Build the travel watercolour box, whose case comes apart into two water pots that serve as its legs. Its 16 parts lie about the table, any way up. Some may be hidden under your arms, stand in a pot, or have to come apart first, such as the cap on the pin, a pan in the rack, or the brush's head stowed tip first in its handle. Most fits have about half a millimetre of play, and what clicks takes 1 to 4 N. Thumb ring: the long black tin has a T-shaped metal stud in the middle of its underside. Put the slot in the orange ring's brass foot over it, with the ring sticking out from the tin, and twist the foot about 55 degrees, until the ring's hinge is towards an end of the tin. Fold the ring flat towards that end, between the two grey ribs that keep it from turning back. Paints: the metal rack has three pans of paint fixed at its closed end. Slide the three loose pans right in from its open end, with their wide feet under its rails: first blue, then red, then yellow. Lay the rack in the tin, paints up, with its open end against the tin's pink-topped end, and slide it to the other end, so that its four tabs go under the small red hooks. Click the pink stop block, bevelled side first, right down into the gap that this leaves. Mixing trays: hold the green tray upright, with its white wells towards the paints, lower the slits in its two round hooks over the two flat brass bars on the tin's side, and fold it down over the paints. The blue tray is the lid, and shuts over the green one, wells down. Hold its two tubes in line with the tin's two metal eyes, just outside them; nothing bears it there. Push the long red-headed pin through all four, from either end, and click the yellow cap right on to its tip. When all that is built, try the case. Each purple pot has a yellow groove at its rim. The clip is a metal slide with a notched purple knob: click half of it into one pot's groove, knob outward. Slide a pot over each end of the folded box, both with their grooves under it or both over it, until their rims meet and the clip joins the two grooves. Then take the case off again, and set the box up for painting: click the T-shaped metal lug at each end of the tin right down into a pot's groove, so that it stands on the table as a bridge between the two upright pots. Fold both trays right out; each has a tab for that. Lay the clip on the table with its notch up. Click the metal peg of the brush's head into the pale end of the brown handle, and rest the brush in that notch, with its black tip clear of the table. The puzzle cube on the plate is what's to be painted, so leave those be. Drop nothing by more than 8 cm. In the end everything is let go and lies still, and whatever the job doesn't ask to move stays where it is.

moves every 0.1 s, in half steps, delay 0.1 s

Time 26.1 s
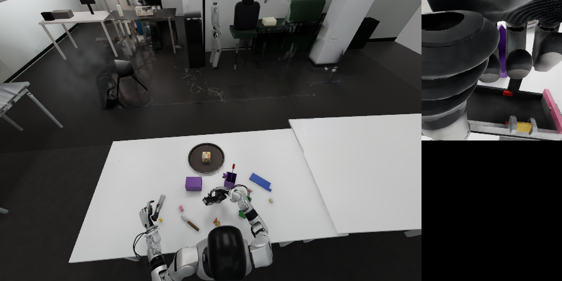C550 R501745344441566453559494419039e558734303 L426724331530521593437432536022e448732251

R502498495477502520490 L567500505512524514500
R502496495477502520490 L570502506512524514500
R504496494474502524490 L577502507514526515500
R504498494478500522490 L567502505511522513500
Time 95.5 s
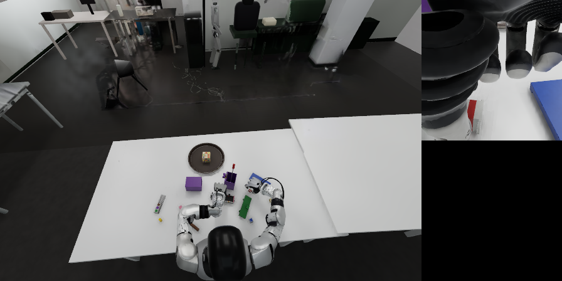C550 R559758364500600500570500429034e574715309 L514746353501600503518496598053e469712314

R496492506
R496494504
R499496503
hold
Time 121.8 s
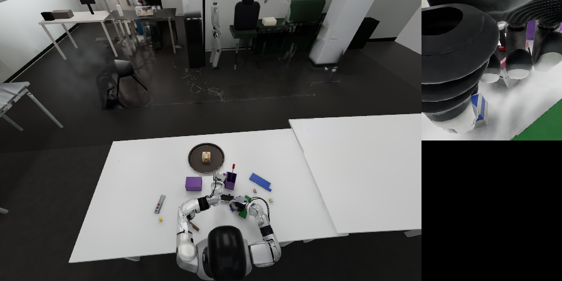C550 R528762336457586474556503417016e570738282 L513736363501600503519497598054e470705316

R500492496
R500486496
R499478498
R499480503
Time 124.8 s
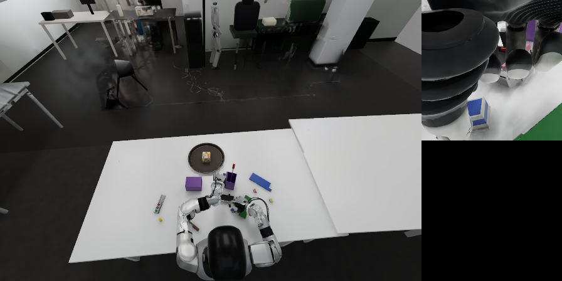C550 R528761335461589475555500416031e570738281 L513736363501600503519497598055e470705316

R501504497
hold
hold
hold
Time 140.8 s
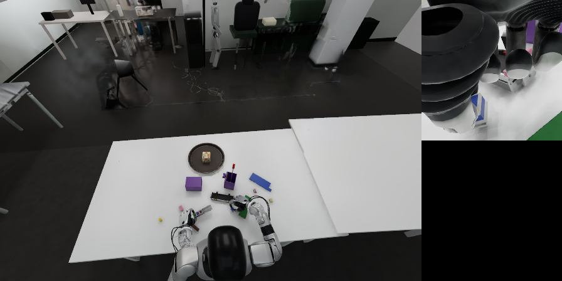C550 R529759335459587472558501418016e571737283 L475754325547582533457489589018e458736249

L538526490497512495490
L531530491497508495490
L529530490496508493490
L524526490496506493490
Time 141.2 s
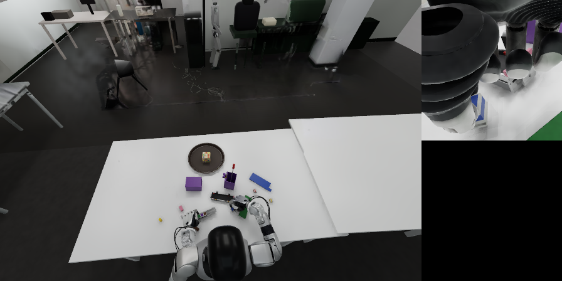C550 R529759335459587472558501418016e571737283 L480758324549581531463487592018e459736248

L518522491496504493490
L513522491495502494490
L512522492495500494490
L510522493497500495490e516502492
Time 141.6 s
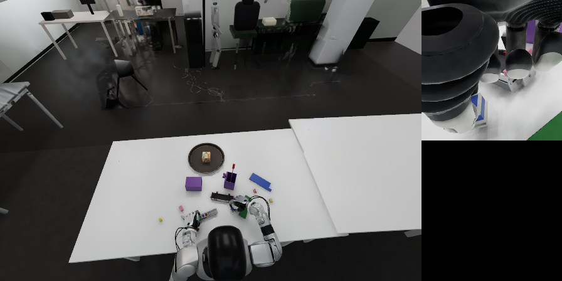C550 R529759335459587472558501418016e571737283 L481761324550581530465488593018e459736248

L510524493497500495490
L508520494496500496490
L506518490493500495490
L505520487490498494490
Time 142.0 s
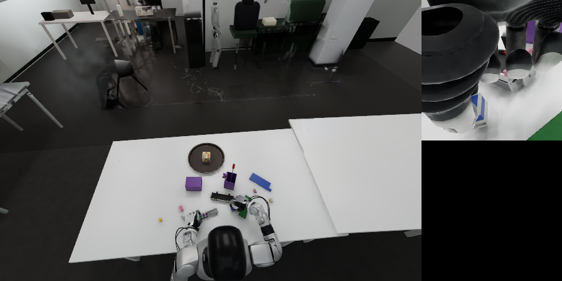C550 R529759335459587472558501418016e571737283 L482762325550580532465484593018e461737248

L505520487490498494490
L505518487491498495490
L505518487488498495490
L505516488489498496490
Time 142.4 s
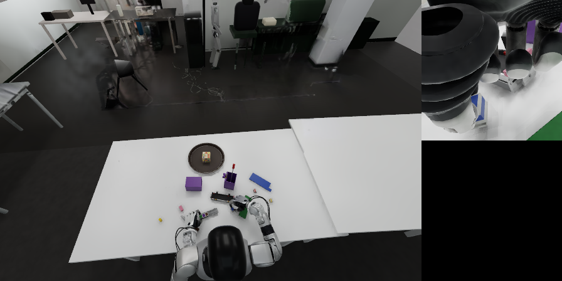C550 R529759335459587472558501418016e571737283 L482762325550580533466484592018e461737248

L505516488491498495490
L504514489492500497490
L504514489492500497490
L504514489492500497490
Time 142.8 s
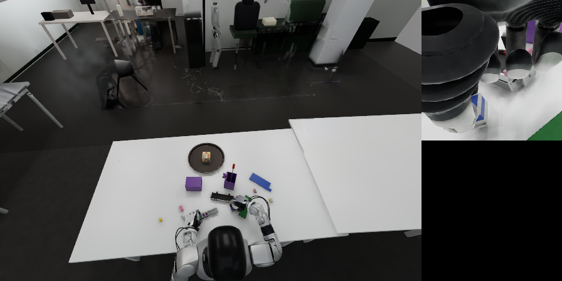C550 R529759335459587472558501418015e571737283 L482762325550580533465484592018e461737248

L504514489492500497490
L504512489492500497490
L504512489492500497490
L504512489492500497490
L504512489492500497490
L504512489492500497490
L504514489492500497490
R496484497 L504514489492500497490
R494466496 L504512489492500497490
R477470485498500496490 L505512491492500497490
R466482477496500493490 L504512489492500497490
R464496473496500491490 L504512489492500497490
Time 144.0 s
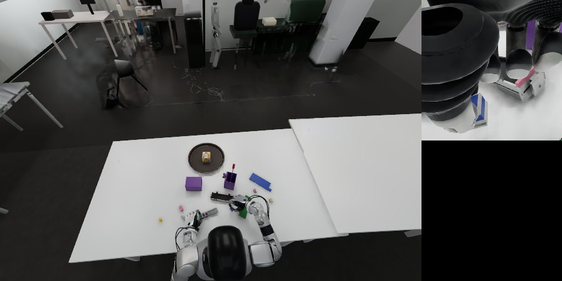C550 R526755334460587471558500419015e570737283 L482762325551580533464484592018e461737248

R477514480496500493490 L504512489495500498490
R487524487 L504512489493500499490
R490528489 L505512491493500499490
R494522492 L505512491492502497490
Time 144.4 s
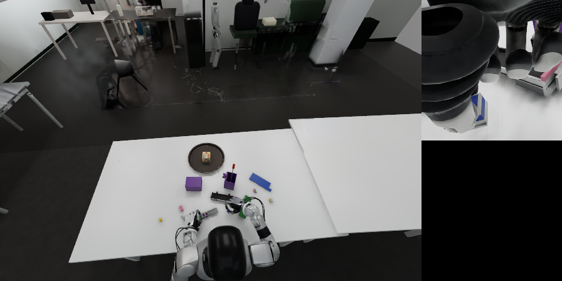C550 R522756331462588470558498419015e568739282 L482762325550580533464484592018e461737248

R497520495 L506512490492502497490
R498520496 L506512490494502496490
R498522496 L504512489495502498490
R498524496 L505512491495502498490
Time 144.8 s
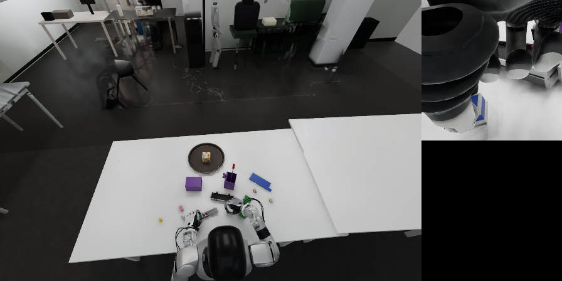C550 R522758331462588470558498419015e568739282 L482762325550580533464484592018e461737248

R500524496 L504512489492500497490
R500518496 L504512489492500497490
R498512496 L505512491492500497490
R498508496 L505512491492502497490
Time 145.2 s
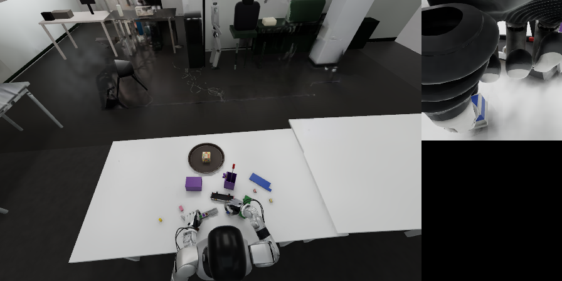C550 R522761331462588470558497419015e568739281 L482762325551580533464484592018e461737248

R498506496498500496524 L504512489492502497490
R498506496499500498524 L504512489493502499490
R498504496499500498516 L505512491493502499490
R498502496 L505512491493502499490
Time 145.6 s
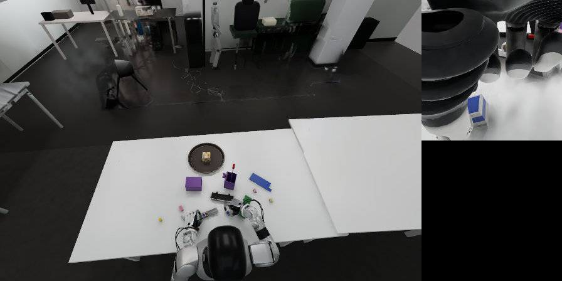C550 R522761331463588470558496418031e568739281 L482762325551580533464484592018e461737248

R498502496 L504512489492502497490
L504512489492502497490
L505512491493502499490
L505512491493502499490
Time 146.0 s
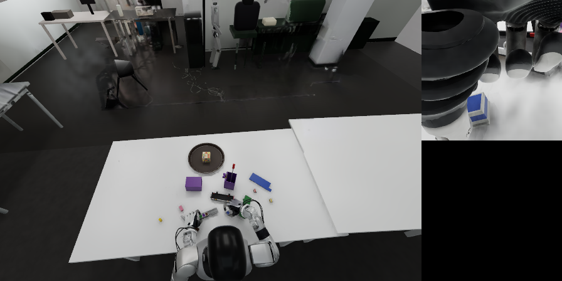C550 R521762330463588470558496419032e568740281 L482762325551580533464484592018e461737248

L504512489493500499490
L504512489493500499490
L505512491492502497490
L506512490492502497490
L505512488492502497490
L504512489493500499490
L504512489495500498490
L504512489492500497490
L505512491492502497490
L504512489492502497490
L504512489493502499490
L504512489495502498490
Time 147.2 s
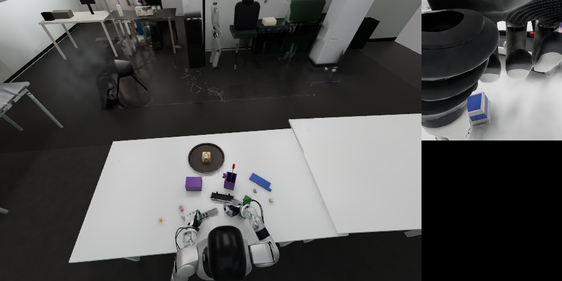C550 R521762330463588470558496419032e568740281 L482762325551580533464485592018e461737248

R504486504 L504512489493502499490
R510474511 L504512489493500499490
R513466513504500498508 L504512489492500497490
R512464512505500497508 L504512489492500497490
R505470506512500492505 L504512489492502497490
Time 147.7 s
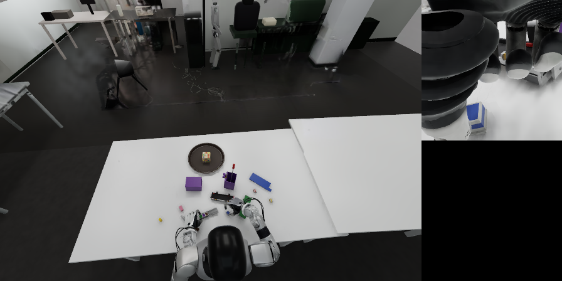C550 R523758331465589470558496419037e568739282 L482762325551580533464484592018e461737248

R501476502518502487500 L504512489493502499490
R498486501522502480500 L504512489493502499490
R496496497522500478500 L504512489493500499490
R496506497517500485500 L504512489493500499490
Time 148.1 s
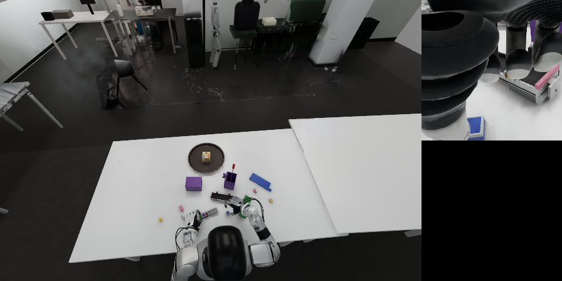C550 R523755332472594480558499418038e569739282 L482762325551580533464484592018e461737248

R496512497509500491500 L504512489492500497490
R496514497504500496500 L504512489492502497490
R497512499 L504512489492502497490
R500508500 L504512489492502497490
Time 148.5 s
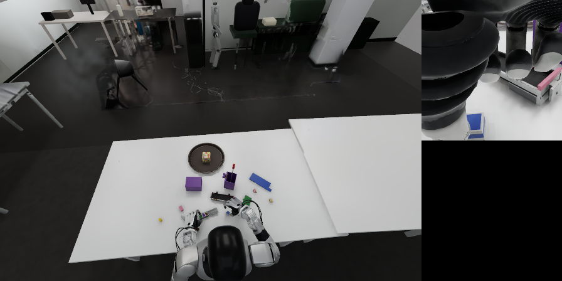C550 R522756331477596485558501419038e568739281 L482762325551580533464484592018e461737248

R501504502 L504512489493502499490
L504512489493502499490
L504512489493502499490
L504512489493500499490
L504512489493500499490
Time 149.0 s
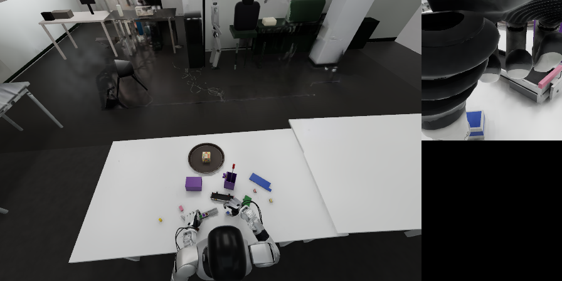C550 R522757331478596485558501419038e568739280 L482762325551580533464484592018e461737248

L504512489492502497490
L504512489492502497490
L504512489492502497490
L504512489493500499490
L504512489493502499490
L504512489493500499490
L504512489492502497490
R498508501502496499500 L504512489492500497490
R496516502502490499500 L504512489492502497490
R496522502500490500500 L504512489493500499490
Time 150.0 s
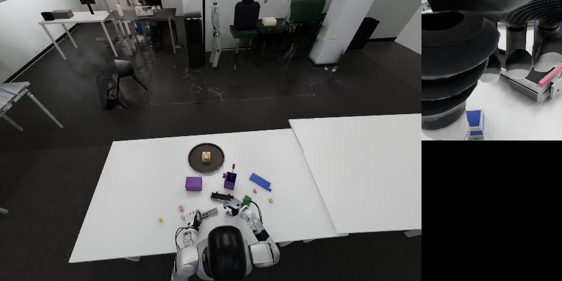C550 R522758331478597486559501419038e568739280 L482762325551580533464485592018e461737248

R496524500500492500500 L504512489493502499490
R496522496 L504512489493502499490
R495520494 L504512489492502497490
R497514495 L504512489493500499490
